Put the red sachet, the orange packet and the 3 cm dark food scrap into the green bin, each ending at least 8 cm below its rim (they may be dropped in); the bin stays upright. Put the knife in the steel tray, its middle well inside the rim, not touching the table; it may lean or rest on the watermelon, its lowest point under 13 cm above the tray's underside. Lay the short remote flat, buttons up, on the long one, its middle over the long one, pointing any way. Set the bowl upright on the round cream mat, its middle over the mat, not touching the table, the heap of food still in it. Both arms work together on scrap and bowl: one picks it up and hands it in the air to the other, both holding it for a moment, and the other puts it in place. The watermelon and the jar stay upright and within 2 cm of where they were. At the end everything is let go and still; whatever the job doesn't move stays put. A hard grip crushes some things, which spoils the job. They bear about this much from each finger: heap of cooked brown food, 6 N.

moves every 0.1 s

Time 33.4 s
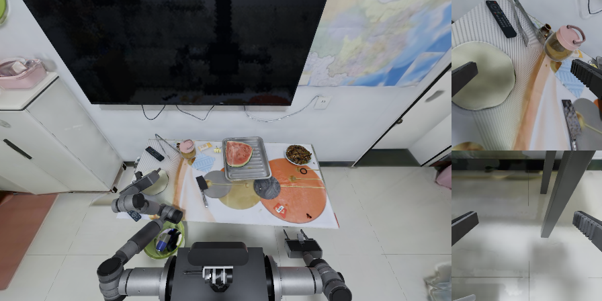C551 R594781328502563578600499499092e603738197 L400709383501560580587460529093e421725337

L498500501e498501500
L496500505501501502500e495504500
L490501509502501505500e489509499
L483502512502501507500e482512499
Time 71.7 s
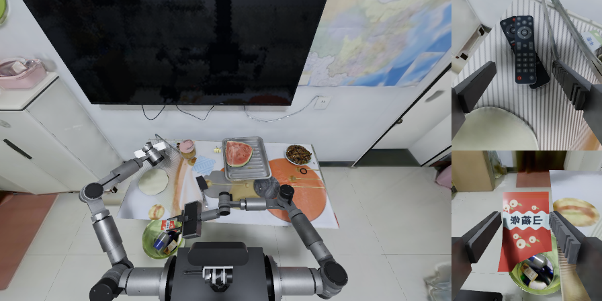C551 R423740325409542495495501600047e564706339 L383730435472579555589500546056e374657331

R440506489500495504490
R446505489500495503490
R456505490499496502490
R469502492499498502460
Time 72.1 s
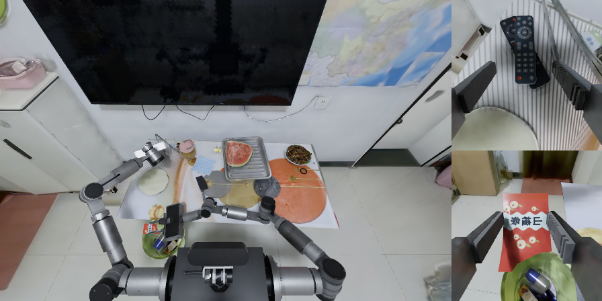C551 R399744321408538489488499599036e542717327 L383730435472579555589500546056e374657331

R481500494499499502460
R491499498500499501536
R496499499499500500540
R499499500499500500540
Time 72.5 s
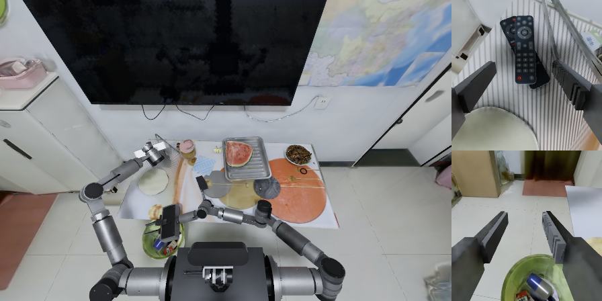C551 R396744321408538488487499599040e538718323 L383730435472579555589500546056e374657331

R500499500500500501533
R499499500500500501520
R499499500500500500506
hold
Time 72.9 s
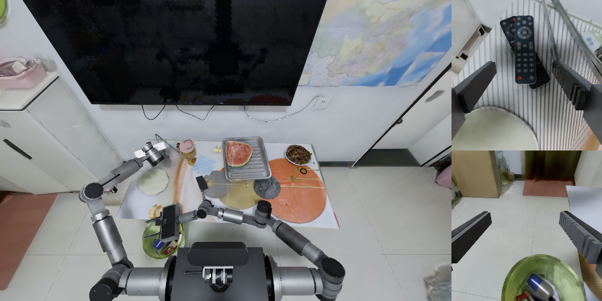C551 R396745321408537488487499599066e538718323 L383730435472579555589500546056e374657331

hold
hold
R506499505500501498500
R512498510500502495500
R526495522501505489500
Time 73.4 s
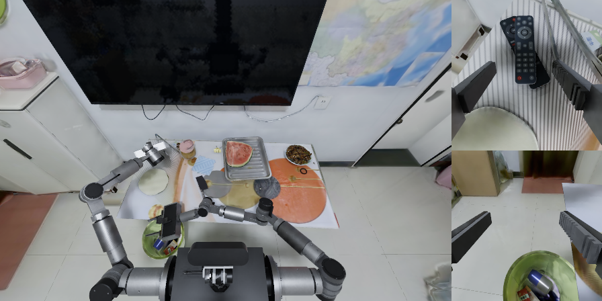C551 R400743323410542490490502599066e540713326 L383730435472579555589500546056e374657331

R537493531502506484500
R543492538503508482500
R545491539501511482500
R541494536500517486491
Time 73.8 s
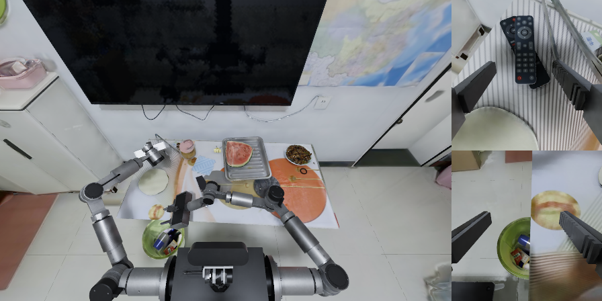C551 R417740337423563502506503600064e548693334 L383730435472579555589500546056e374657331

R536497532498523490491
R532500528497527493489
R530501527497530495492
R530502526497531495490
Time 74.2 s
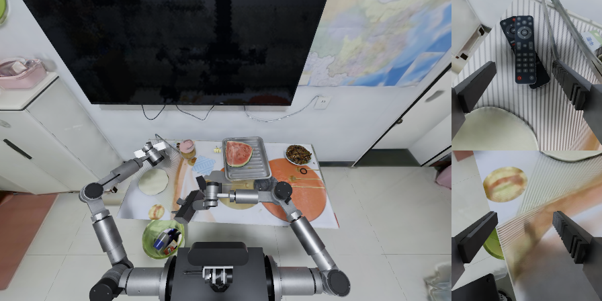C551 R431741349436572527547508588052e551677333 L383730435472579555589500546056e374657331

R529502526497531495492
R529503525497529495495
R529504524497526495500
R529507523497521495500
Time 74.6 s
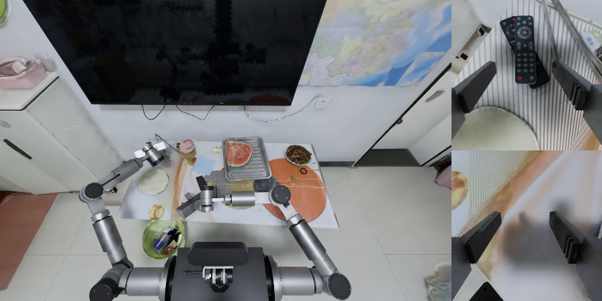C551 R442743358455578544577508564047e546669328 L383730435472579555589500546056e374657331

R529510523498516495500
R529512523498512495500
R529513523497510495500
R527512522497510496500
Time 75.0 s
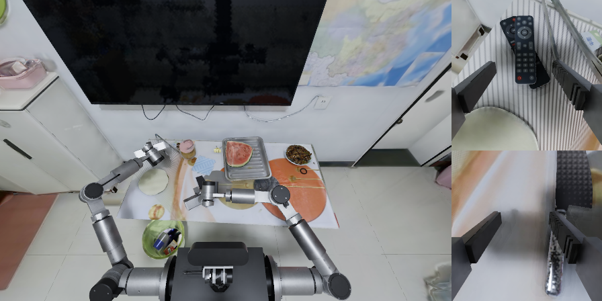C551 R456747369472582550589503546047e547670329 L383730435472579555589500546056e374657331

R526511521497510496500
R518508514498507497500
R511505508499504498500
R504502504e501506503
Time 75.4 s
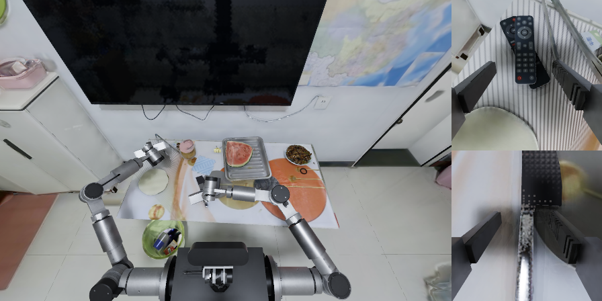C551 R463750374479584550593501538047e547671330 L383730435472579555589500546056e374657331

R501501501e501506502
hold
hold
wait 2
R499503500
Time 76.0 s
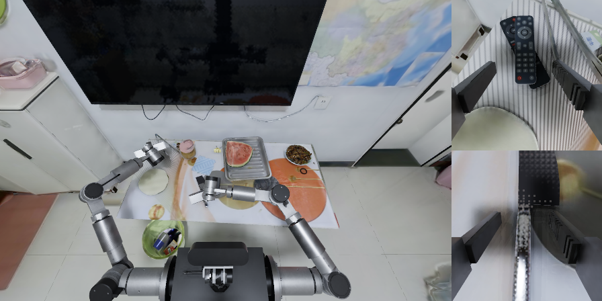C551 R463751375480585549593500537047e548673330 L383730435472579555589500546056e374657331

R499505500
R499509500500501500500
R499512500
R499509499
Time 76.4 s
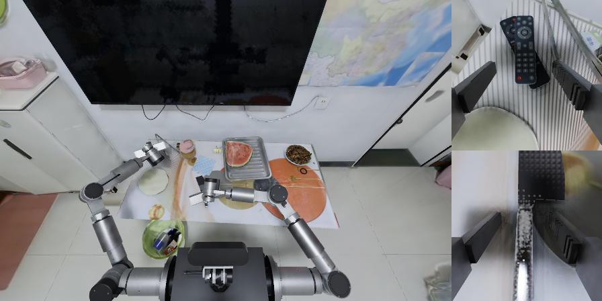C551 R463754374481585549593500536047e547674330 L383730435472579555589500546056e374657331

R500505499
R500503500500501500460
R500502500500501500460
R500501499500500500464
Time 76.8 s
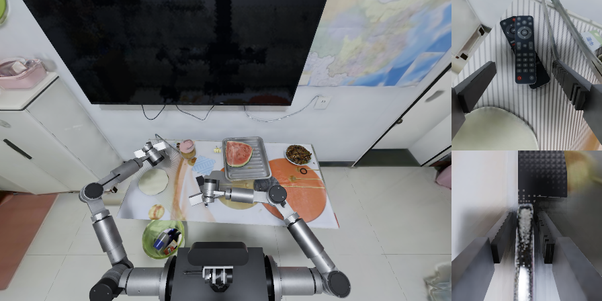C551 R463756374481585550593500536019e546675330 L383730435472579555589500546056e374657331

R500500500500500500478
R500500501500500500486
R500500500500500500486
R501496500500500500486
R502492500
R507484500
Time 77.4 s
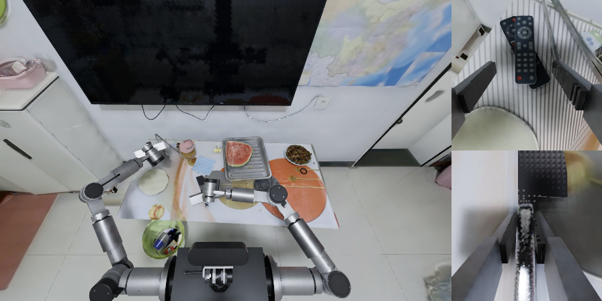C551 R463755374481585549594500535015e547675330 L383730435472579555589500546056e374657331

R512478501
R526478501500503500490
R538478501500505500490
R550483502500507500490
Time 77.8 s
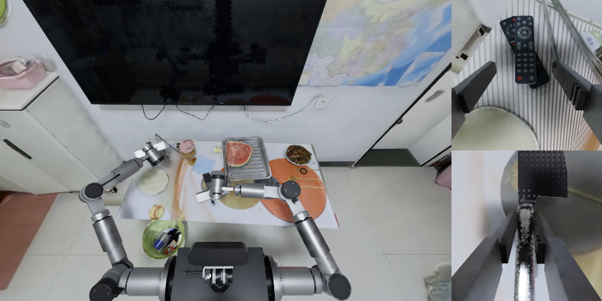C551 R476745374483585550595501531015e558666332 L383730435472579555589500546056e374657331

R558488502500508500490
R562490502501508500490
R563490502501508500490
R563491502500508500490
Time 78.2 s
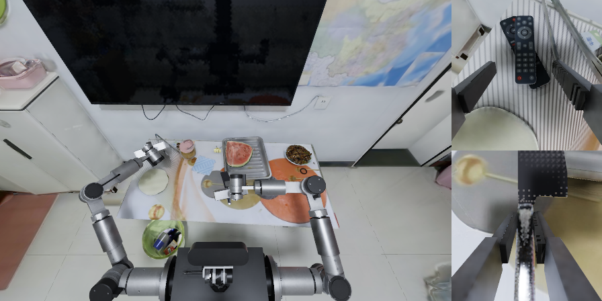C551 R498742373488585551598501521015e576659334 L383730435472579555589500546056e374657331

R563491502500509500490
R560492506500508500490
R555493511500507500490
R549497524500507500490
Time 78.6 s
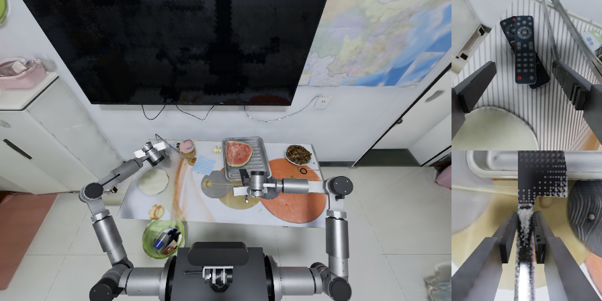C551 R526739377495585552600500508015e597656331 L383730435472579555589500546056e374657331

R542500534500506500490
R535503545500504500490
R530505553500504500490
R527507554500504500490
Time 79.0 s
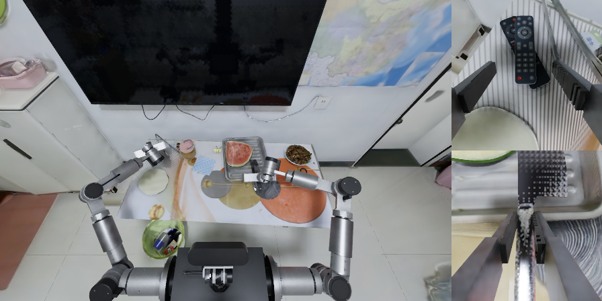C551 R541739396499585553600500502015e606660332 L383730435472579555589500546056e374657331

R525508553500503500490
R519512548
R513515543500502501490
R507518537
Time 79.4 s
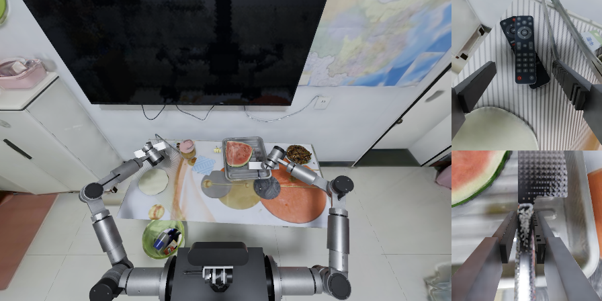C551 R549744414501585553600500499015e606667335 L383730435472579555589500546056e374657331

R502520532
R499519524
R499517518
R500512510
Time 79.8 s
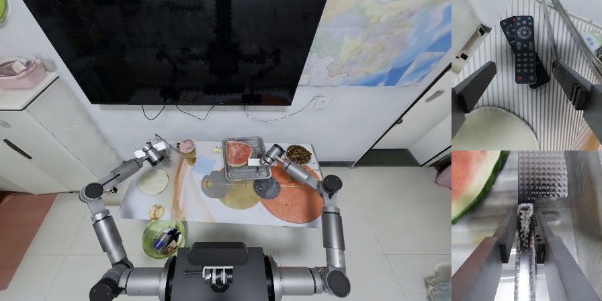C551 R550752425501585553600500499015e601675338 L383730435472579555589500546056e374657331

R500509504
R499506502
R499503501
R500501501500500500522
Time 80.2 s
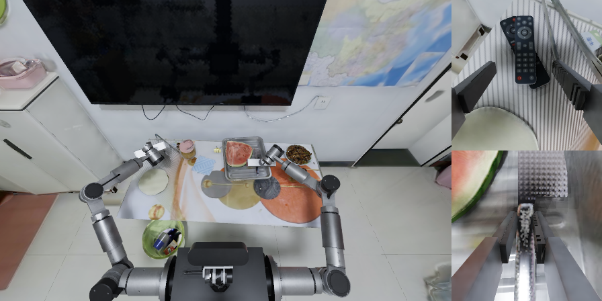C551 R549754426501585553600500499017e601676339 L383730435472579555589500546056e374657331

R500501501500500500522
R500500500500500500516
hold
hold
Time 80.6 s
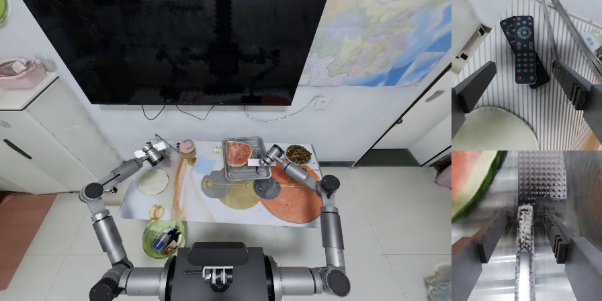C551 R549754426501585553600500499036e601676339 L383730435472579555589500546056e374657331

hold
R500497498
R500493497
R502485493500499499500
R504478490501498498500
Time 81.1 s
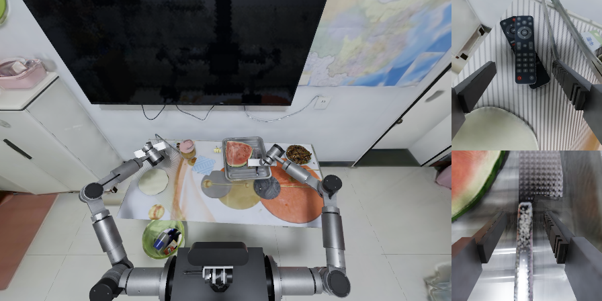C551 R550751424501585553600499500036e603674338 L383730435472579555589500546056e374657331

R517475489502490494494
R529476489503482489494
R546480491504474483492
R556483491505467479494
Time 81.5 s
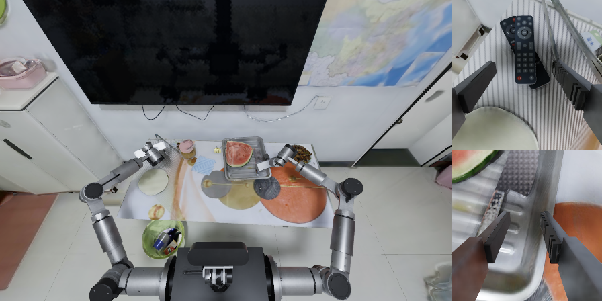C551 R560742420500583556595482527029e614668332 L383730435472579555589500546056e374657331

R559484490505465478492
R562484491506465478494
R562485491506465478494
R562485490505465478495
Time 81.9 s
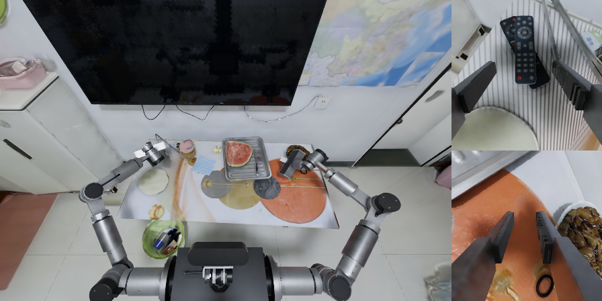C551 R589735415495579562548448571021e639667315 L383730435472579555589500546056e374657331

R559490491505469481500
R556496493504473484500
R550506495503478486500
R546512497503483490500
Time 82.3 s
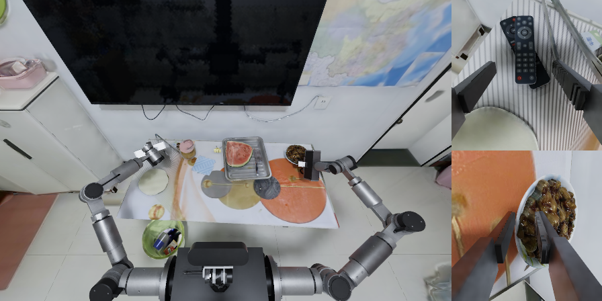C551 R611734412489577563503437578019e651673301 L383730435472579555589500546056e374657331

R540516497502486491500
R537515498502488492500
R524511499501491495500
R515507499500496498500
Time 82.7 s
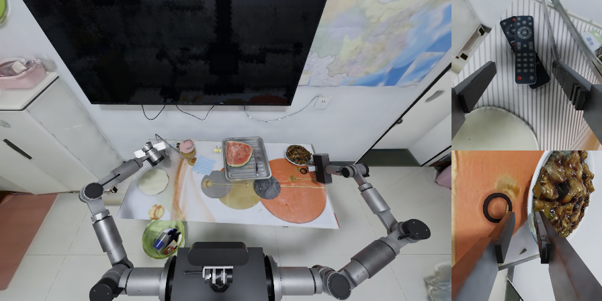C551 R624740412487577562484436575019e655678296 L383730435472579555589500546056e374657331

R506503499
hold
hold
hold
R498502505501500500500
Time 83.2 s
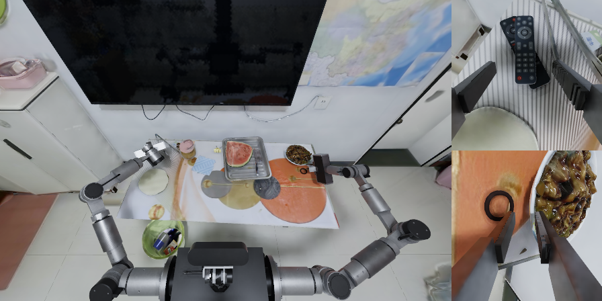C551 R625740412487577563483436575019e656678296 L383730435472579555589500546056e374657331

R497505510
R497509509
R497510508
R497510507
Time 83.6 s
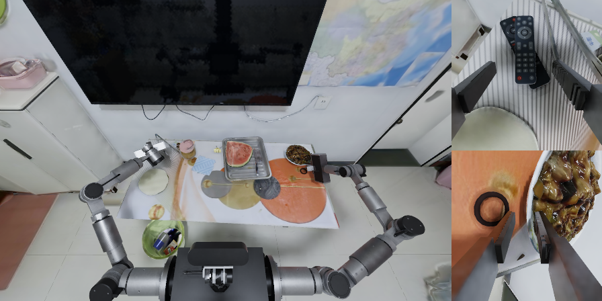C551 R624743415487577563483436575019e654679298 L383730435472579555589500546056e374657331

R498510507
R499509505
R498509503
R499508503
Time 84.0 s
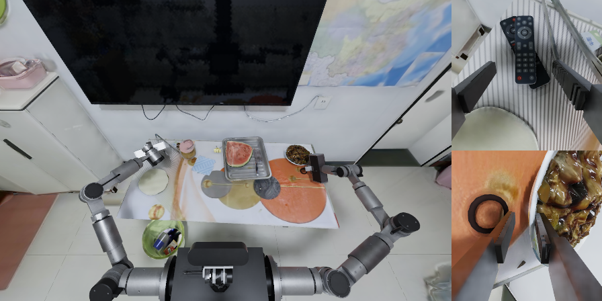C551 R624747417487576563483436575019e654681301 L383730435472579555589500546056e374657331

R499507504
R499506504
R499505504
R498505505503500501500
